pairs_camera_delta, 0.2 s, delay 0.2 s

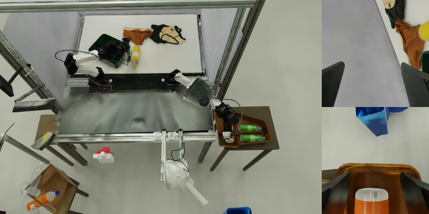R 477 251 1706, 10 99 9, -97 8 25, 75. L -257 -503 1937, 78 -33 53, -32 52 79, 91. Camera 1722, -2 -46 -89

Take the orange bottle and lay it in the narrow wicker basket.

R: position x=-5 y=-6 z=-34 rotation rx=-4.1 ry=+2.3 rz=+0.5 grip=+1 | L: position x=+0 y=+0 z=+0 rotation rx=+0.1 ry=+0.0 rz=+0.0 grip=+1
